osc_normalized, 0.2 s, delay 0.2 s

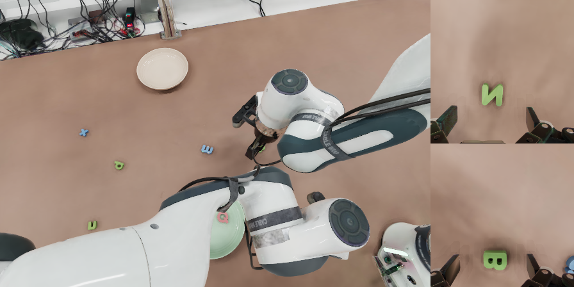R 394 -209 15, 0 0 -100, 59 -81 0, 84. L 112 -180 31, -1 2 -100, -97 -24 0, 84. Camera 141 1 747, 38 -8 -92, -22 -98 0

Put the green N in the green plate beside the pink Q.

[0.000, 0.000, 0.000, 0.000, 0.000, 0.000, -1.00, 0.001, -0.002, -0.005, 0.002, -0.002, -0.001, -1.00]
